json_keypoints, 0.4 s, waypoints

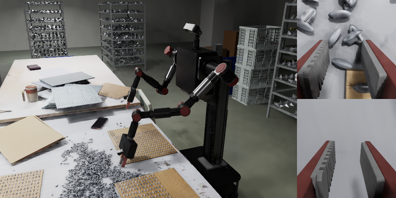R 432 -294 104, 33 -11 -94, -30 -95 0, 21. L 640 342 13, 32 3 -95, 7 -100 0, 27. Camera 938 1617 888, -32 -88 -34, -94 34 0
{"right": {"points": [392.6, -281.4, 216.9, 438.3, -274.7, 104.3, 426.0, -313.7, 104.4]}, "left": {"points": [601.2, 338.3, 126.9, 641.8, 318.2, 13.4, 638.4, 364.9, 13.6]}}

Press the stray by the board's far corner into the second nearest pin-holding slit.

{"right": {"points": [392.4, -280.3, 215.7, 437.8, -272.8, 102.9, 425.7, -312.3, 103.0]}, "left": {"points": [600.4, 339.8, 127.8, 639.8, 320.4, 13.8, 636.4, 365.4, 13.9]}}
